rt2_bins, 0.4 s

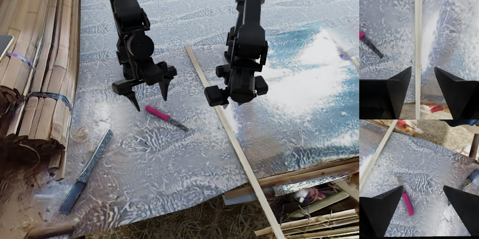R 322 -186 153, 47 9 -88, 34 -94 8, 86. L 350 72 104, -11 3 -99, -3 100 3, 48. Camera 824 -221 690, -61 15 -78, 24 97 0

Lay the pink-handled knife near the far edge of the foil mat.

0 75 144 60 123 186 185 0 128 128 128 128 128 128 110
